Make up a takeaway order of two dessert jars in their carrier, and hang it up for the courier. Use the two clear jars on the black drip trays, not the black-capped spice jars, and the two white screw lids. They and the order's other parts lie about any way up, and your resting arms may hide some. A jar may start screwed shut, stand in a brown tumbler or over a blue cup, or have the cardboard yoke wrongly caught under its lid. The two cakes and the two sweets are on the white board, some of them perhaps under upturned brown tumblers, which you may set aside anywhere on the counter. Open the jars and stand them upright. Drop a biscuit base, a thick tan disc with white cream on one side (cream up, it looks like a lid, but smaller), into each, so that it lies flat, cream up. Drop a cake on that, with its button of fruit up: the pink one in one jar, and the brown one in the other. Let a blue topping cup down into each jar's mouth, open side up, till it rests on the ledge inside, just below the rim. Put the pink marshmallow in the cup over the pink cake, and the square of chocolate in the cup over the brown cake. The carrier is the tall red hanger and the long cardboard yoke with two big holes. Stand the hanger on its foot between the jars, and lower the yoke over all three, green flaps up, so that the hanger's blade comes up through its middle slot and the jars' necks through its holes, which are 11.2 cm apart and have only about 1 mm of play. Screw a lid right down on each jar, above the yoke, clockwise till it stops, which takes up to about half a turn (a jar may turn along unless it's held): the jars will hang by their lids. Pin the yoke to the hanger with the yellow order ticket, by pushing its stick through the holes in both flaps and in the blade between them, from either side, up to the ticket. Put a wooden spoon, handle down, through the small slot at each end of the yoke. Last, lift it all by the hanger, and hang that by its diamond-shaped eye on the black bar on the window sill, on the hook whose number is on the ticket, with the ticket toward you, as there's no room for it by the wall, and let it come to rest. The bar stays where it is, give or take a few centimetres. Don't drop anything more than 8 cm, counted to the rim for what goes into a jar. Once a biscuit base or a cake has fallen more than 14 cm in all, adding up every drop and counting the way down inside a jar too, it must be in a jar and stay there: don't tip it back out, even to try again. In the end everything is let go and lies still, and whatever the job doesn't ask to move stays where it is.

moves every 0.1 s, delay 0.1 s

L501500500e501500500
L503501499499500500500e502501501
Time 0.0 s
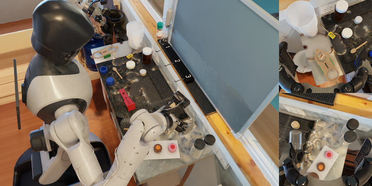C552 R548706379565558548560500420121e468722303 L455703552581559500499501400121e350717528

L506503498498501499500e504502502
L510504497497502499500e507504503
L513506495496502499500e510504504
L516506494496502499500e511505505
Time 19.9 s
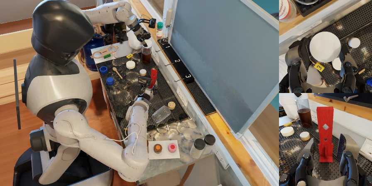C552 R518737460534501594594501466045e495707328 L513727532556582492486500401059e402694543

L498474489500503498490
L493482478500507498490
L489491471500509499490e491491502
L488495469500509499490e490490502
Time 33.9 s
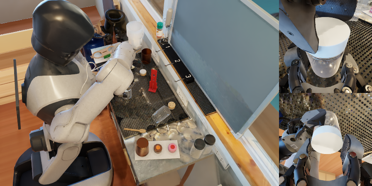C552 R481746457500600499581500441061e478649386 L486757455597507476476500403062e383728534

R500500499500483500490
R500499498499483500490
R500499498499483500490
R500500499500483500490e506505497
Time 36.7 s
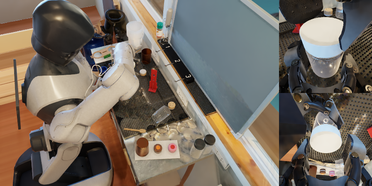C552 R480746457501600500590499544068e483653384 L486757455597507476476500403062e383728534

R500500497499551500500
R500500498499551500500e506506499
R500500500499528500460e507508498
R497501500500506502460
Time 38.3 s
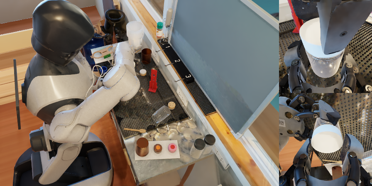C552 R480745457500600499600500507060e484654383 L486757455597507476476500403062e383728534

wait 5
R501498499
R501496499
R501495499
R501494499
R501493499
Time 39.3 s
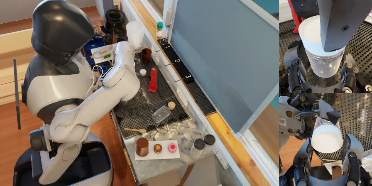C552 R480744457500600499600500507060e484654383 L486757455597507476476500403062e383728534

R501494499
R501497499
R501499499e496495501
Re496495501
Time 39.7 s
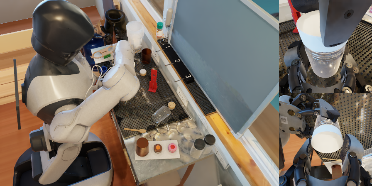C552 R480743457500600499600500507060e484653383 L486757455597507476476500403062e383728534

hold
hold
R501498499
R501495499
R501494499
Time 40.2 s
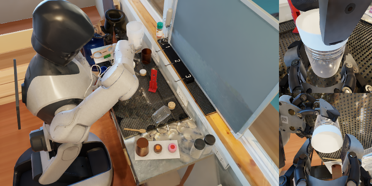C552 R480742457500600499600500507060e483652383 L486757455597507476476500403062e383728534

R501494499
R501494500
R500494500
R498495501e493493501 Le493503498
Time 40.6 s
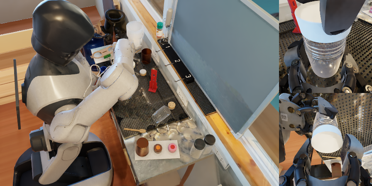C552 R481740456501600499600499507060e482651382 L486757455597507476476500403062e383728534

R497497501e493494502 L499501500500500501514e493503498
R499499502 L499501500500500501514
R498500502 L500500499500500500512
R497500502 L501496499
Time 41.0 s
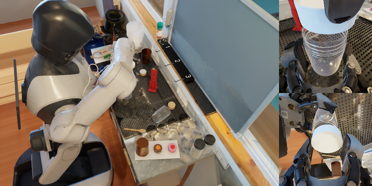C552 R481739456501600498600500507060e481650382 L485758455597509476476500403074e382728534

R498500502 L501496499
L500496498
L500496498
L501496498
L501496498
L501496499
L500495499
L500495498
L501496498
L501495498
L500495498
L500495498
L501495498
L501495498
L500495498
L500495498
L501495498
L501495498
L500495498
L500495498
L501495498
L501495498
L500495498
L500495498
L501495498
L501495498
L500495498
L500495498
R506490498500497500490 L489494501
R511480496500495500490 L477493504
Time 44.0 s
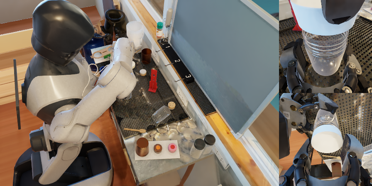C552 R480739456500600499600500508060e481649382 L485758455597509477476500403075e381728534

R524484491500493499490 L470494506
R532494488500489499490 L469494506
R536500485499489499490 L481495502
R535501486499489500490 L494497499
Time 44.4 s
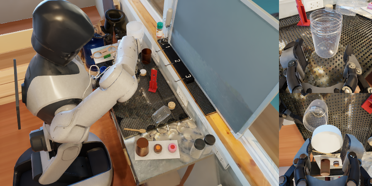C552 R489734454501600500597499523060e482649378 L474757458597508477476500403075e374721536

R535501486499489500490e506504491 L500495498
R535502485499489500490e505503492 L500495498
R535507487500489499490 L500495498e494502498
R533512488500490499490 L500495498e493502497
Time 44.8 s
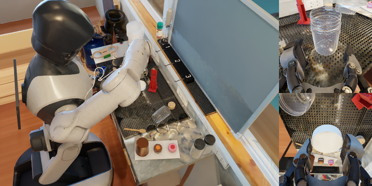C552 R502734448501600499591499541060e485652375 L473757458597509476476500403075e373721536

R526521489500492500490 L501495499
R522526491500494501490 L501495498
R515532492500495501490 L501495498
R512535494500497500490 L500495497
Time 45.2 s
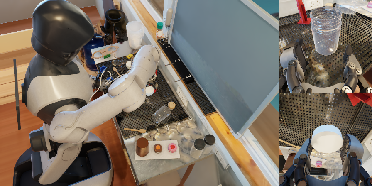C552 R513742445502600500585498552060e490658373 L473757458597509477477500403075e372721536

R507535494499497501490 L501495497
R506531494e514526497 L501496498
R505523496e512523496 L500496499
R503519497500500501490 L500497499
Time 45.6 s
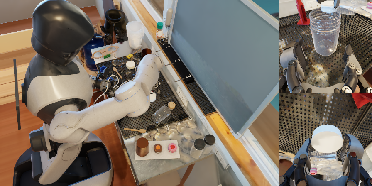C552 R516754444502600500583499555060e494665373 L473757458597508476476500403075e372721536

R502516497 L500497499
R501514498 L501497499e494502498
R501512498 L501497499e494502497
R501511498 L500497499
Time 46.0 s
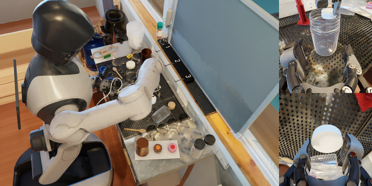C552 R516760444501600500583499556060e496670373 L473756458597508476476500403075e371722535

R502507498 L500497499
R502506498 L501497499
R501506499 L501497499
R501507498 L501497499
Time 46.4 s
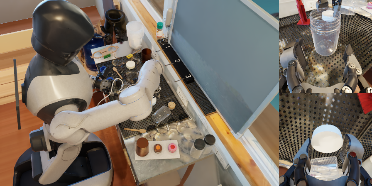C552 R516762444501600500583499556060e497671373 L473757458597508476476500403075e370722535

R501507498e503509498 L500497499
R501507498e503509498 L500497499
R501505498 L500497499
R502503498499500499514 L500497499
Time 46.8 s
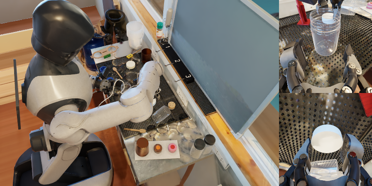C552 R516764444501600500583499556060e498673373 L473756458597508476476500403075e370722535

R502501498499500499512 L500498499e495502498
R502501498499500499510 L500498499e495502498
R502501498
R502501498 L501498499
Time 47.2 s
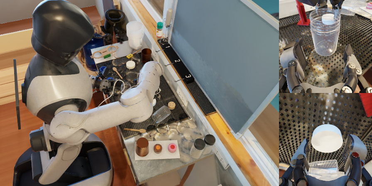C552 R516765444501600500583499556071e498674373 L473756458597508476476500403075e369722535

R502501498 L501498499
R502501498
R501501498
hold
hold
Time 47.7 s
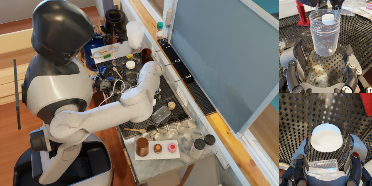C552 R517765443502600499583499556071e498673373 L473756458597508476476500403075e369722534

hold
R500485499
R500469499
R503458498501497493500
R505457494502495487500
R504459492501493484508e492477477
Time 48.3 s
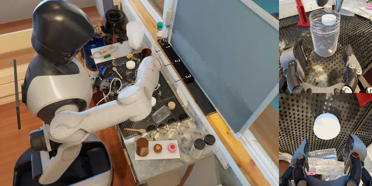C552 R517754442508600499581494558071e496667370 L473756458597508476476500403075e369723534

R505461491501493482508e492480478
R503466491502493482509
R503467490501492482505
R503472489501491483506
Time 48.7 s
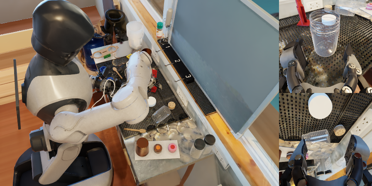C552 R519740438533594502571474565081e492659362 L473756458597508476476500403075e369723534

R503475490501490484500
R503482489500489486500
R503486490500488486500
R502493490500486487500
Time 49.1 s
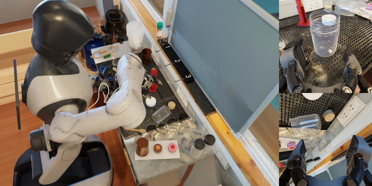C552 R521731434553584509552459575085e490655353 L473756458597508476476500403075e369723534

R501497490500485488500
R500500489499485490500
R500501488498485491500
R501501488497485492500
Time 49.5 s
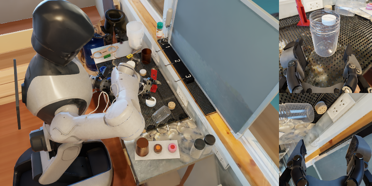C552 R523729430565573521526452584085e489657344 L473756458597508476476500403075e369723534

R501501488496484493500
R502501488495484495500
R502502488494484496500
R503502488494485496500e488502474
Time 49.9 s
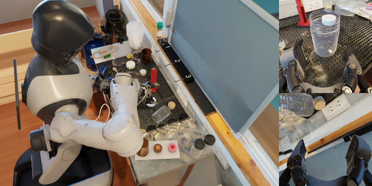C552 R524729426566567533499458591085e488661332 L473756458597508476476500403075e369723534

R502503487493485497500e484497477
R503503487492484498500
R503505487491485499500
R504509487490486500500e484485492
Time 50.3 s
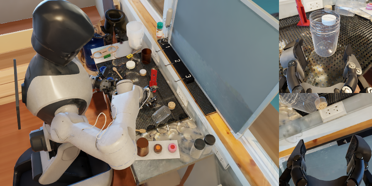C552 R525731423560569541474468591085e483661324 L473756458597508476476500403075e369723534

R505510488490486500500e483478499
R506512486488486500500
R505514487487487501500
R504515488488489501500
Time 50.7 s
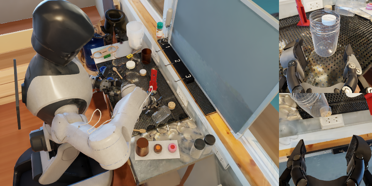C552 R526736418550575542454482587085e478656323 L473756458597508476476500403075e369723534

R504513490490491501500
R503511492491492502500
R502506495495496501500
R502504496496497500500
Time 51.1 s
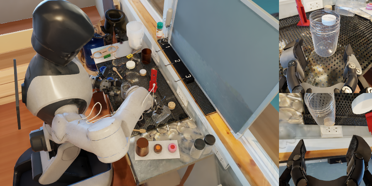C552 R527741415543581539443492582085e477652326 L473756458597508476476500403075e369723534

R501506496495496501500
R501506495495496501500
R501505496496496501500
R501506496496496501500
